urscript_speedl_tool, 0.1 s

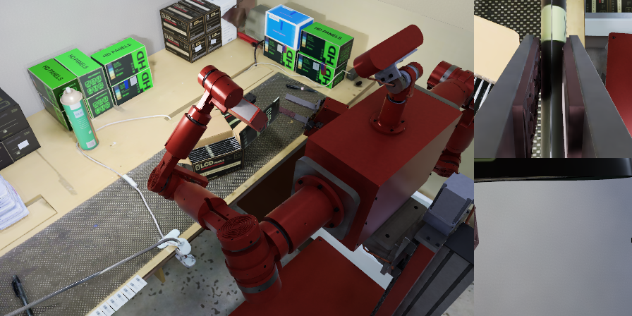R 148 761 952, -92 -30 25, 22 -93 -28, 62. L 41 751 855, 35 83 44, 73 5 -68, 8. Camera 977, 0 72 69, 100 0 0

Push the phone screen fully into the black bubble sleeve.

speedl(in_tool([0.010, 0.001, -0.009, 0.00, 0.00, 0.00]), a=5) # right
rq_move(87) # right
speedl(in_tool([0.000, 0.000, 0.000, 0.00, 0.00, 0.00]), a=5) # left
rq_move(255) # left
